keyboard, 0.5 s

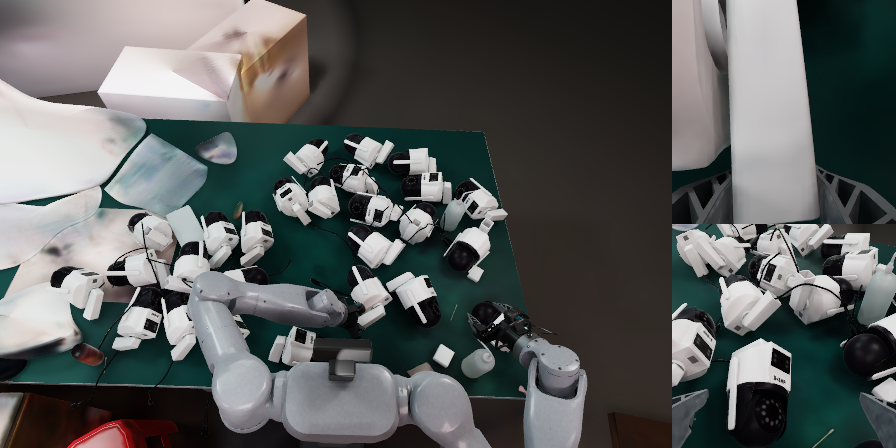R 434 1019 355, -31 56 77, 93 0 37, 82. L 116 1284 394, 54 84 9, 34 -12 -93, 36. Camera 1341, 2 85 53, 100 -3 0

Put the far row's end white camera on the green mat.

L> f16 x36
